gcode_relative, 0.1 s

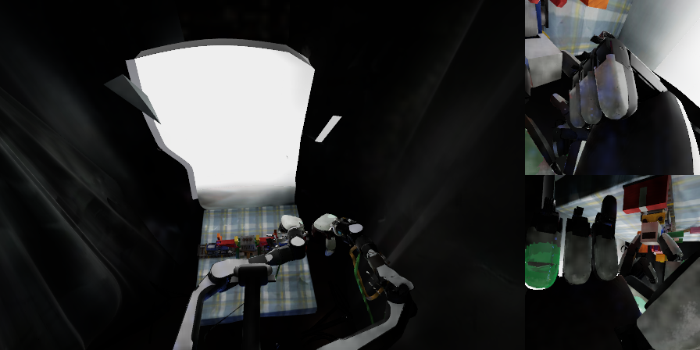R 480 -292 65, -37 57 -73, -91 -37 18, 90, tips 47 137 67, 57 19 76, 27 85 -6, 44 78 -15, 57 75 -29. L 497 -157 74, -1 -36 -93, 100 1 -1, 28, tips 38 -99 72, 42 -48 78, 19 -77 4, 34 -75 -9, 48 -74 -22. Camera -47 -45 1183, 64 0 -77, -3 -100 -3

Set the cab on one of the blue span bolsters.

T1 G91 G1 X0.0 Y0.0 Z0.0 A0.0 B0.0 C0.0 S94.8
T2 G91 G1 X0.0 Y0.0 Z0.0 A0.0 B0.0 C0.0 S14.1
